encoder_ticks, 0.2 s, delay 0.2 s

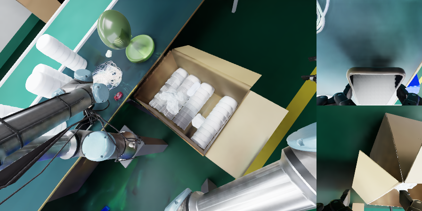R joints 73 -29 51 -85 -49 -129, 788 -191 -3, -15 73 -67, -98 -20 1, 87. L joints 124 -98 147 -101 -64 -151, -31 549 41, -71 5 -71, -7 -100 -1, 81. Camera 263 -49 698, 3 40 -92, 60 -74 -31
2878,1720,2630,1086,1487,585,87,3456,938,3721,895,1319,325,81

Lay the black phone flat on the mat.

2878,1720,2630,1086,1487,585,87,3457,990,3741,825,1319,326,41
